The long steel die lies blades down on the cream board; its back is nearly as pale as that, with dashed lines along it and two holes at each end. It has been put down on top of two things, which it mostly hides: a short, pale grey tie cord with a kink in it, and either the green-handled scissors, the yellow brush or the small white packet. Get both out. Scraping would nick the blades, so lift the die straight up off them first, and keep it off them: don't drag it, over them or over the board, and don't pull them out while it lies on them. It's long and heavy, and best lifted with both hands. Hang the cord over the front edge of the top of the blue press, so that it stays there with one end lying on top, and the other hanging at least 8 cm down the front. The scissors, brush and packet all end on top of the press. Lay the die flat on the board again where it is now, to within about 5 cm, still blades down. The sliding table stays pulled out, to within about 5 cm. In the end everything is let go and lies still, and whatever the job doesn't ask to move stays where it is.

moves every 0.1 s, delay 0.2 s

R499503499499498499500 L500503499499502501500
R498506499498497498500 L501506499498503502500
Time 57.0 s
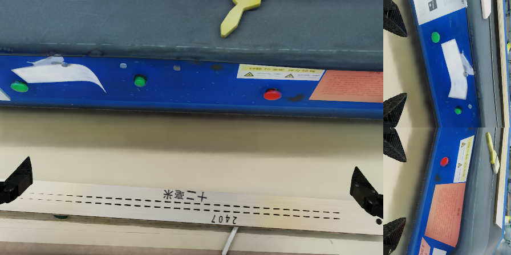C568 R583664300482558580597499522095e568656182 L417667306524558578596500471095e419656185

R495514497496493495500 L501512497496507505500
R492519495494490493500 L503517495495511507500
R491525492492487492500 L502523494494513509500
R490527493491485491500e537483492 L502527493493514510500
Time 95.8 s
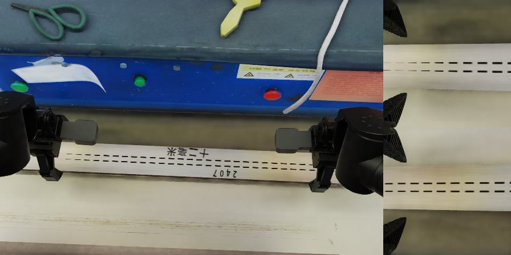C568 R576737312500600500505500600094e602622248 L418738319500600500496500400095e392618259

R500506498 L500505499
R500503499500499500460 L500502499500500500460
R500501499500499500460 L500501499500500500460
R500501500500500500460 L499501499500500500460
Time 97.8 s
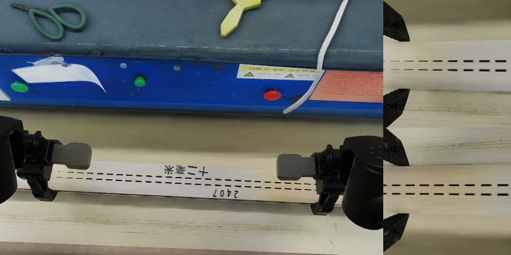C568 R575731293500600500505500600078e612619237 L417731301500600500495500400078e381613248

R499501479 L499501484
R499502479 L498502482
R500506487 L499506489
R500508493 L499509495
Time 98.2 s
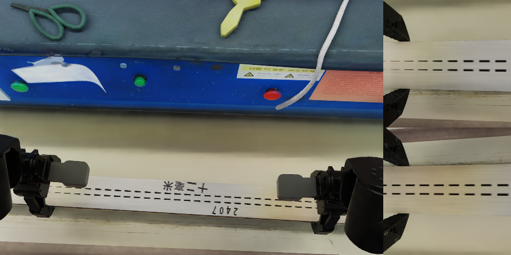C568 R574732284500600499506501600078e614618233 L417732293500600499494499400078e378613244

R500509495 L499510496
R500506498 L499507498
R500505500 L499505500
R499504501 L499505502
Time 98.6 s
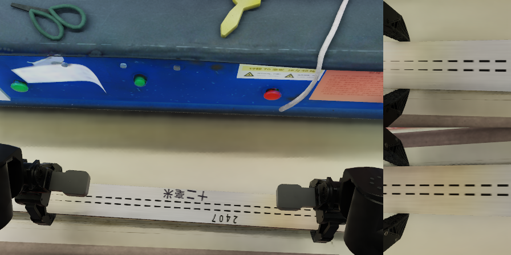C568 R574736282500600499505501600078e614619231 L417736291500600499494499400078e378614244

R499505501 L498505503
R499503502 L498503502
R499503502 L499503502
R500503502 L499504502
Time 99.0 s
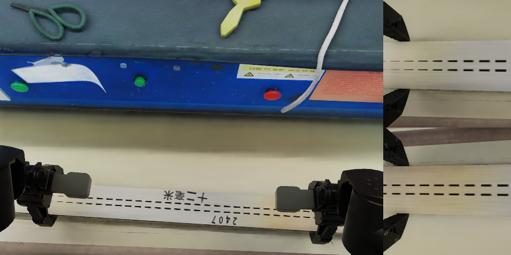C568 R574738281500600499505501600078e614620232 L417738291500600499494499400078e379615244

R500503502 L499503502
R500502502 L499501502
R500500502 L499500503
R500499502 L499499503
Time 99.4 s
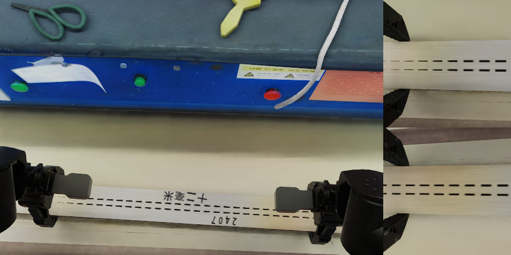C568 R574739281500600499505501600078e613621232 L417739291500600499494499400078e379616244

R500499502 L499499503e499502496
R500499502 L499499503e499502496
R500498502 L499499503
R500498502 L499499502
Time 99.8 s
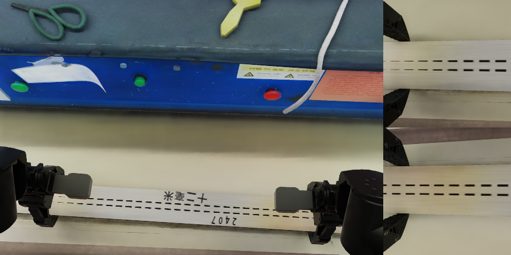C568 R574739281500600499505501600078e613621232 L417740291500600499494499400078e379616244

R500499502 L499499502
R500499501 L499499502
L499499502
L499499502
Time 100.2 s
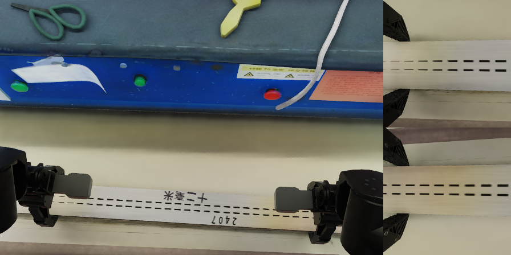C568 R574739282500600500505500600078e613621232 L417740291500600499494499400078e379617243

L499499502
hold
hold
hold
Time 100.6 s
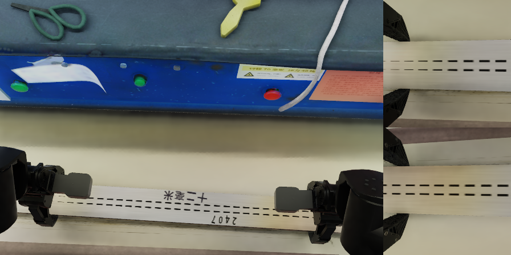C568 R574739282500600500505500600078e613621232 L417739291500600499494499400078e379617243

hold
hold
hold
hold
